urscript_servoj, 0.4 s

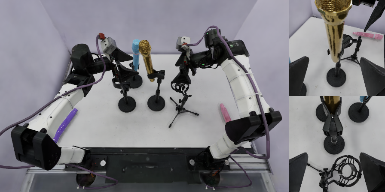R joints 11 96 110 -72 -51 -52, 334 -128 327, 19 83 -53, 98 -21 2, 91. L joints -16 80 69 11 57 -5, 335 62 371, 30 -95 -1, -95 -30 8, 91. Camera -112 11 858, 52 0 -86, 0 -100 0
servoj([0.1851, 1.6826, 1.9195, -1.2588, -0.8858, -0.9136]) # right
rq_move(2) # right
servoj([-0.2787, 1.3997, 1.2038, 0.1977, 0.9888, -0.0917]) # left
rq_move(3) # left

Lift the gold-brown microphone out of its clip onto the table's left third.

servoj([0.2240, 1.6747, 1.8771, -1.1584, -0.8428, -0.8617]) # right
rq_move(21) # right
servoj([-0.3247, 1.4447, 1.2381, 0.1938, 0.9109, -0.0780]) # left
rq_move(25) # left
